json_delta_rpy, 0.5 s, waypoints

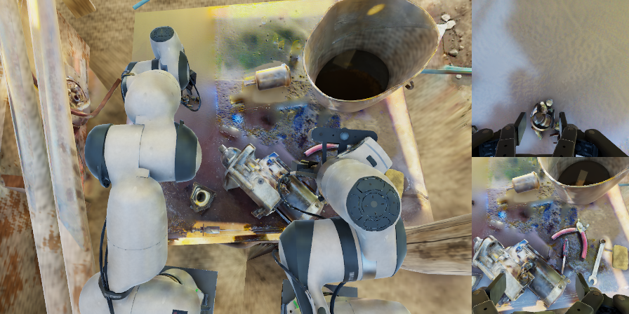R 343 -150 388, 44 1 -90, 1 -100 0, 89. L 686 295 28, -1 -1 -100, 82 -57 0, 47. Camera 94 3 1139, 32 6 -95, 11 -99 -3

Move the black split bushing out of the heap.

{"left": {"position": {"x": 4.0, "y": 4.0, "z": -3.9}, "rotation": {"roll": 0.5, "pitch": -0.6, "yaw": 0.6}}}
